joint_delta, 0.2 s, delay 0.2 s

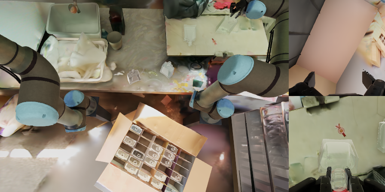R joints 71 -91 93 -112 -88 -6, 583 -517 361, 32 -6 -94, 19 98 0, 28. L joints 190 -99 23 -80 -2 -142, -407 479 1060, -99 -14 -1, -5 47 -88, 88. Camera -218 11 1063, 30 2 -96, 6 -100 0

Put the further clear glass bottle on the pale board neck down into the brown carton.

R500500500500500500472 L669642342532665421500
